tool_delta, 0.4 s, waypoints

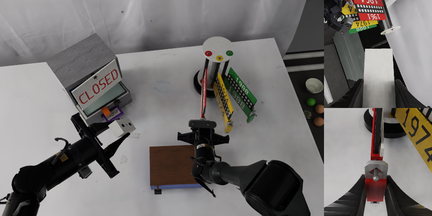R 118 878 404, 6 51 86, 100 0 -8, 19. L -117 611 270, 70 29 66, -57 -33 75, 34. Camera 944, -2 88 47, 100 2 0

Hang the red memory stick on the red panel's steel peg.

R501500501500500501514 L533499506500516523466
